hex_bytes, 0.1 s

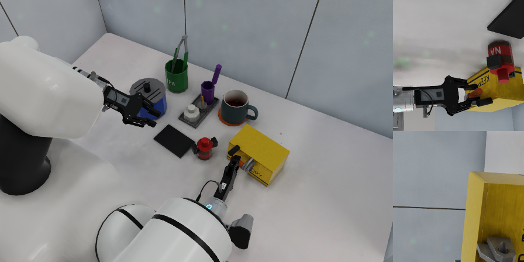R 108 766 449, 42 10 90, 2 99 -12, 25. L -110 636 503, 88 41 -24, 27 0 96, 27. Camera 835, 0 81 59, 100 0 0

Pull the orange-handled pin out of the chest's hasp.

7FB7FE8067FA7F8805B7B80080080080080080094F
